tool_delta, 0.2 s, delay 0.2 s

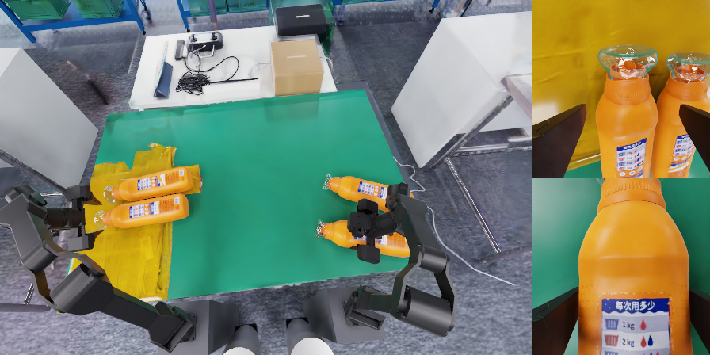R 262 796 225, -36 93 4, 19 3 98, 81. L -544 734 270, 10 93 35, -16 -34 93, 78. Camera 834, -2 87 48, 100 2 0

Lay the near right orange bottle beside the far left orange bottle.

R505500494500500500484 L414481468501498501499
